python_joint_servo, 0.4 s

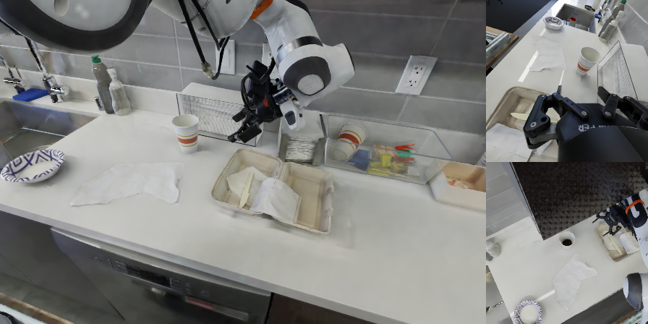R joints -25 38 -9 -83 44 86 30, 593 -163 309, -4 76 -64, 97 18 16, 88. Camera 26 -362 667, 75 21 -62, 29 -96 3
arm.servo_j([-0.437, 0.657, -0.156, -1.440, 0.769, 1.497, 0.522])
arm.gripper.move(0.088)

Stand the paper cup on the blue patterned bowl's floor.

arm.servo_j([-0.409, 0.412, -0.121, -1.944, 1.128, 1.808, 0.758])
